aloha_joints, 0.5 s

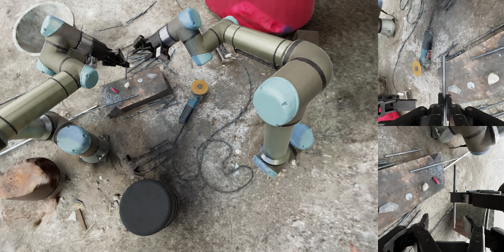R joints 129 -69 96 -153 -55 52, 367 198 265, 0 75 -66, 0 66 75, 63. L joints 60 -109 133 -136 -124 -35, 335 267 240, 0 -63 -78, 1 78 -63, 6. Camera -207 -18 1082, 28 0 -96, -1 -100 -1
[1.053, -1.910, 2.314, -2.366, -2.158, -0.616, 0.07, 2.256, -1.201, 1.678, -2.677, -0.959, 0.904, 0.71]

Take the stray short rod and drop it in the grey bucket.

[1.344, -1.814, 2.012, -1.893, -2.050, -0.235, 0.00, 2.192, -1.464, 1.708, -2.141, -1.164, 0.700, 0.98]
